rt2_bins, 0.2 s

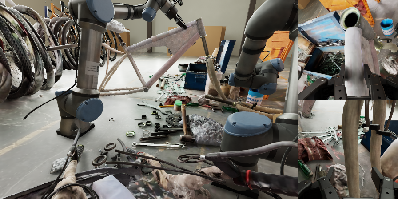R 644 -344 209, 48 75 -44, 88 -43 23, 65. L 668 -41 552, 58 -57 -58, -81 -36 -46, 34. Camera -500 -259 477, 85 36 -38, 38 -92 0

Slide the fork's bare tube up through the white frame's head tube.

0 138 142 120 127 132 136 64 128 128 128 128 128 128 255
